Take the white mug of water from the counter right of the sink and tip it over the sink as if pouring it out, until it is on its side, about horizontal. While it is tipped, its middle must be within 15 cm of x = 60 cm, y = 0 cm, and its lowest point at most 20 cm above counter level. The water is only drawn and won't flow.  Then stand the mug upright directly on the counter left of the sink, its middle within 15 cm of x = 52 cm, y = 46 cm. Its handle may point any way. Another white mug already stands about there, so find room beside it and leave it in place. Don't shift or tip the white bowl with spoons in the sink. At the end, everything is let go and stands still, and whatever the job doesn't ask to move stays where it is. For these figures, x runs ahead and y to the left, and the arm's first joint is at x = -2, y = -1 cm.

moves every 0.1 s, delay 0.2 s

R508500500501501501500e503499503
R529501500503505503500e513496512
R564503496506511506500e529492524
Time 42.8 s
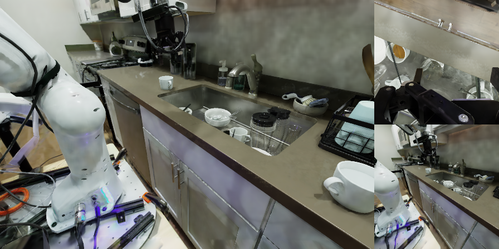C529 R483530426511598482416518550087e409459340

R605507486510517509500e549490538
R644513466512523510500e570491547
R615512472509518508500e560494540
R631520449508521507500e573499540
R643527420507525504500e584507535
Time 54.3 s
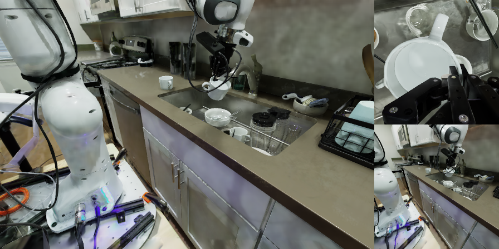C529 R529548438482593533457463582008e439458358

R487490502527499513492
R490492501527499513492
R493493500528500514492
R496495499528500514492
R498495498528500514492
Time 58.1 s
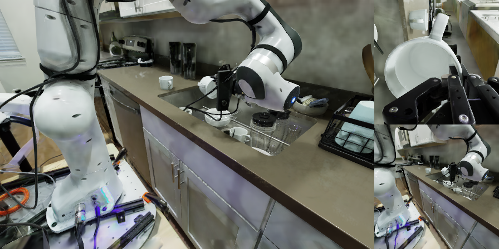C529 R526543435452507588497400506008e465467363

R491494510473500486492
R489493511472501486492
R488494509473501486492
R487498509473501486492
R488501508473501486492
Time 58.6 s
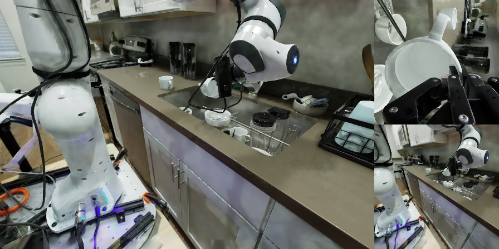C529 R526544438455537581482407532008e454462361

R489503509473502485492
R490503510473502485492
R490502511474502485492
R490502512474502484492
R490503513474502484492
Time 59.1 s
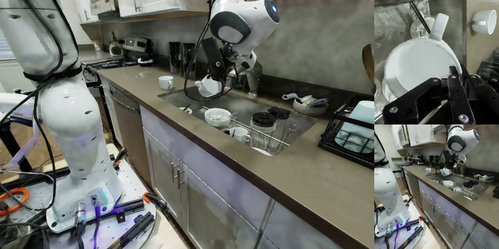C529 R522545443463568563467427560008e442458357

R490503514474502483492
R490503516475502483492
R490503517475501483492
R490502519475501483492
R491501522476501482492
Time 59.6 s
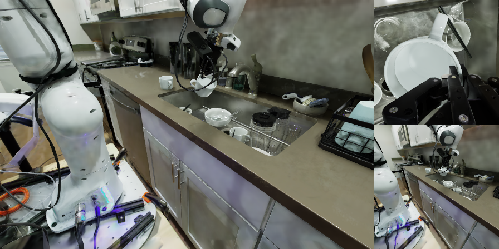C529 R515548448477590536457457580008e436457357

R491500527476501482492
R491500531476501482492
R486500534479500485492
R481500534482499488492
R477498534487498492492
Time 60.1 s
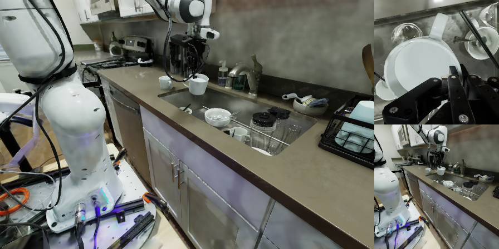C529 R507550455495600506453493588007e434457361

R475496533492497494492
R474494532494496495492
R472493531496495496492
R471492532497495496492
R470492532498495497492
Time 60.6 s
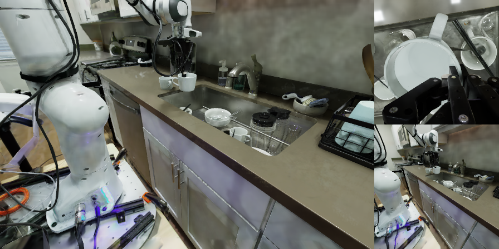C529 R493552465502600493450507586007e435458367

R469492532498494497492
R469493533498493497492
R469493533498493497492
R469493534498493497492
R469494535498493497492
